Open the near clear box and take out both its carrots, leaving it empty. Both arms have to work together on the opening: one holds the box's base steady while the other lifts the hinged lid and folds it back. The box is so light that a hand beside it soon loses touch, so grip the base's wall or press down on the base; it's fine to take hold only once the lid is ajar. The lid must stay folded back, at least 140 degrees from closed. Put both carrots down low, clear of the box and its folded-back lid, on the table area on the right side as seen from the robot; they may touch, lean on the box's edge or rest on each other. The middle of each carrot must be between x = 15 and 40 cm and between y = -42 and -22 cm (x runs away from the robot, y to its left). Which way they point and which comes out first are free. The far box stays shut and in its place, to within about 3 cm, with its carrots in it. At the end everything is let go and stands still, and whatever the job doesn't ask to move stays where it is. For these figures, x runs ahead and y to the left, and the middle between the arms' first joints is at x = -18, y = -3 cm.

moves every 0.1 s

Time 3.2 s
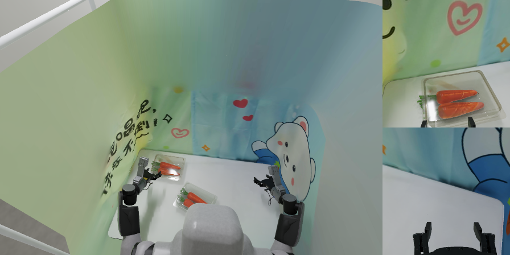C550 R604766380484559579598500519070e589757257 L444763392527559576594500467070e436754265

R491501493503496498500 L504502494500501499500
R483502486506491496500 L508503487499502498500
R472507475508486494500 L513506479499504497493
R466509469510483492500 L515507474499505496492
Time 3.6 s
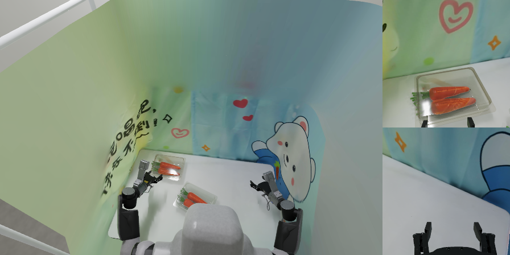C550 R596766375476552582593489534070e587756248 L447764386532558574593497462066e436754260

R462511465510482492500 L516509471498505495490
R462511465510482492500 L516509471498505496494
R462511465510481492500 L516509471498505496492
R462511465510481492500 L516509471499504496494
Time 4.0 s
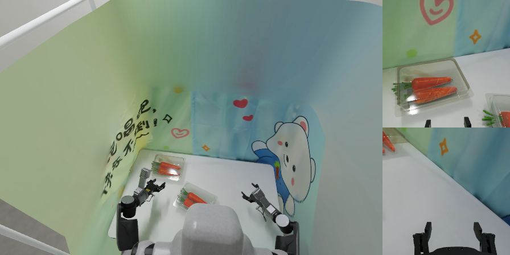C550 R579769362460542581578469555070e584751232 L454767374541558570589491456056e438751249

R462511466510482492500 L516509472499504496492
R462510466510482492500 L517509471498505495494
R462509466511482492500 L516509471498505495492
R463509467511481491500 L515509471498505496494
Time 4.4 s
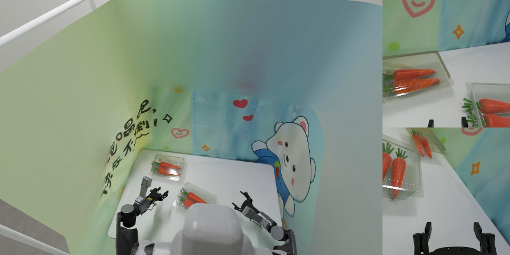C550 R563771350443535575555449566070e584745222 L460770362550556566585484449047e441748239

R463510467510481491500 L516509471498505496492
R463509468511482492500 L516508471498504496494
R459512472510483493500 L516508471498504495492
R455515477509483493500 L516508471498505495494
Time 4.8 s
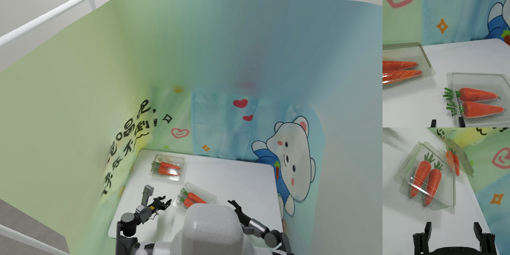C550 R548775339431533564532434568070e585742218 L466773352557554562580479444038e443744230

R458513487508486495500 L513508476498504497494
R462512495506490497500 L511506480499503497500
R474508499504494498500 L508503486499502498500
R483504500503497499500 L505503491499501499500
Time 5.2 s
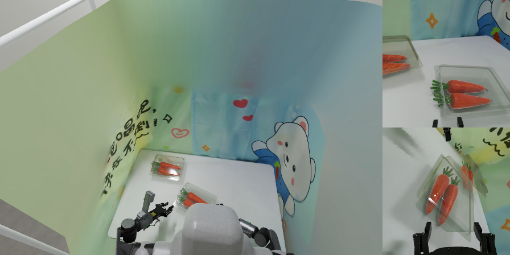C550 R533781336424533556515426565070e582744221 L470775344562553558577475441033e445739225

R493502500 L503501496
R497500500 L502501498e496497498
Le495498499
hold
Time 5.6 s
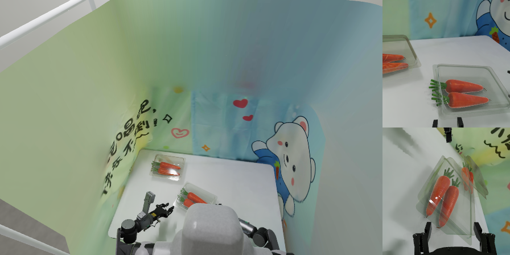C550 R532781336423533555515425565070e581745221 L471775343562553558576474441033e444739224

hold
hold
R494502501
R488505503
R485505504
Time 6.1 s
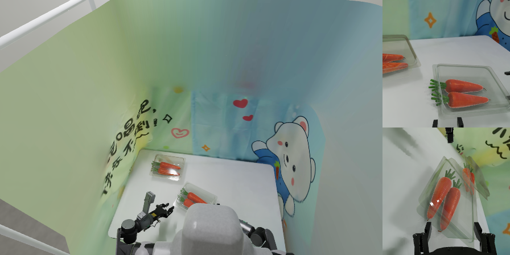C550 R529782337423533555515425565070e580746222 L471776343562553557576474441033e444738224

R486505504
R490499503500501501500e504500502
R495494503e509499501
R497492501
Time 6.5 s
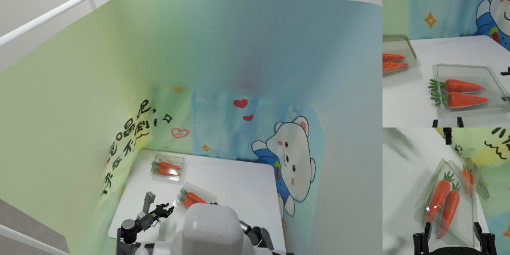C550 R525782338424532556516425564070e580746223 L471776343562553557576474441033e444738224

R497491501
R497490502
R497490502
R499486503500501509500
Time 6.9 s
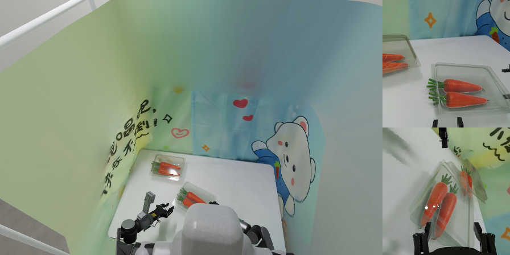C550 R524777339423530556518426564070e581746223 L471776343562553557576474441033e444738224

R502482503500502516500e508500502
R506484507500502514500e510501504
R506482509500501511500
R505479511500501510500
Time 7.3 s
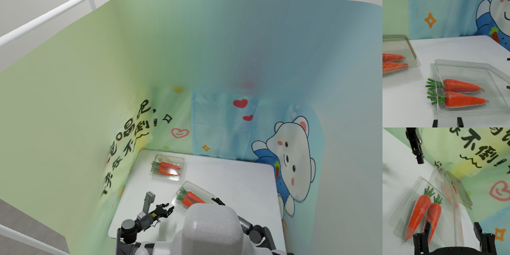C550 R525769342420512558535431563070e583747225 L471776343562553557576474441033e444738224

R505478511500501510500
R504488507500501505500
R502499502
hold
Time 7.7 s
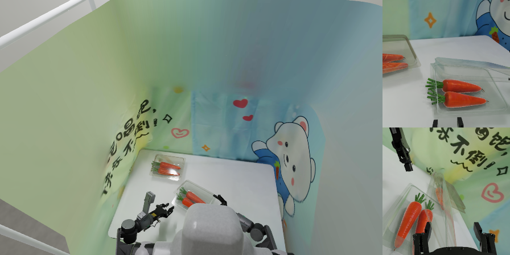C550 R526764344420507559540433562070e584748226 L471776343562553557576474441033e444739224

hold
hold
L503502512500498500500
L506504523500496500500
L509504528500496499500
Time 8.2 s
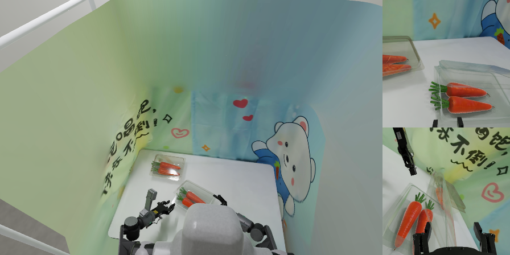C550 R526764344420507559540433563070e584748226 L472777349560554560579474444033e445742228

L510504529500496499500
L509504529501496499500
L510504529501495499500
L509508523500496500500
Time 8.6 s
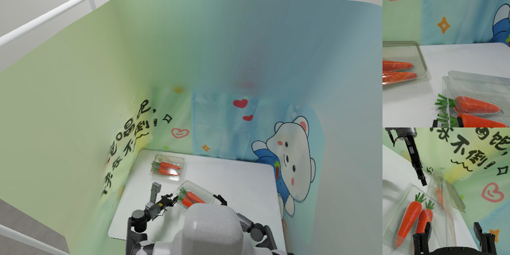C550 R527764344420507559540433563070e584748226 L476779360556553564582475449033e448748235

L510509518e500507513
L509515510500499499493e497503507
L508518505500500500493
L508521502499500500492
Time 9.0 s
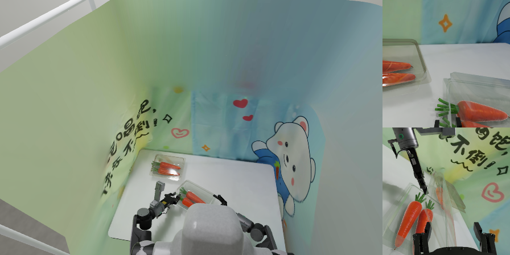C550 R527764344420507559540433563070e584748226 L479784363555553564583474450027e448750238

L508520503500500500495
L506514502
L504509501
L501504501500499499477e494499500
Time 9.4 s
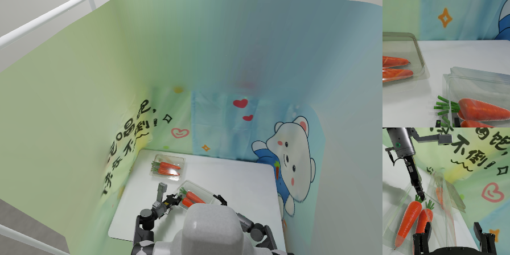C550 R527764344420507559540433563070e584748226 L481790364555553564583475450023e449750239

L501502500499500499477e494499500
L500502499499501501489
hold
hold
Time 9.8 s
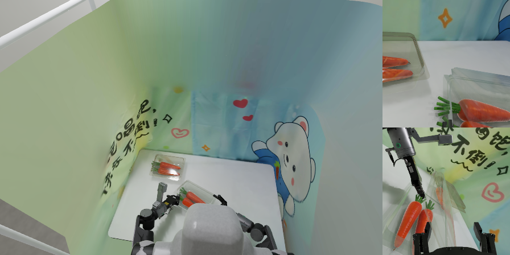C550 R527765344420507559540433563070e584748226 L482790364556553564583474450002e447750239

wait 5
R501496505495501502500
R502493510490502504500
R503487517486503507494
R503484521481505508494
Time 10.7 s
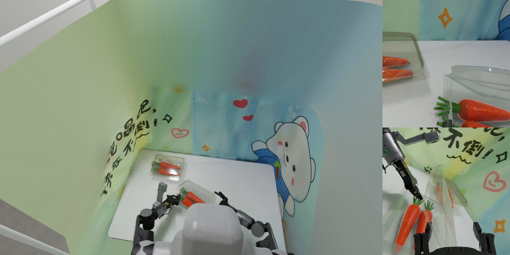C550 R528762349422512561548450572067e585749229 L482790364556553564583474450002e447750240

R505483524480505508490
R507483525481504509493
R510487527481504508488
R511490529481504507491
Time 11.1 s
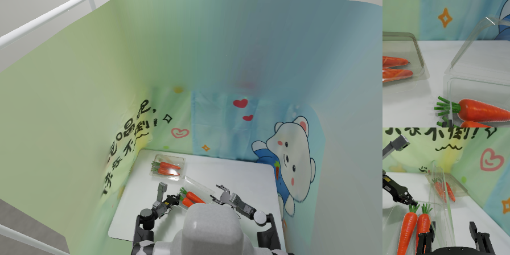C550 R532759358423522560558482580054e585753238 L482790364556553564583474450002e447750240

R511494529480505507492
R511498528480506506500
R510502527480506506500
R510505526480506506500
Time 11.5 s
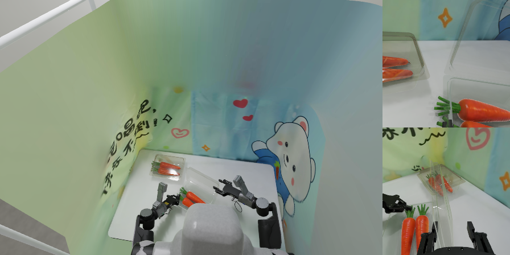C550 R537760368426533558565514575049e585757252 L482790364556553564583474450002e447750240

R511510528480507506500
R511513529480508506500
R511518528480509507500
R510520527481509508500
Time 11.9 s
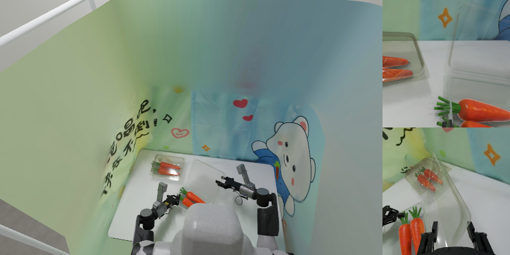C550 R542768378428543555570542558049e582759264 L482790364556553564583474450002e447750240

R508525523482509508500
R506528520482509508500
R503528514486508508500
R501525511490507507500
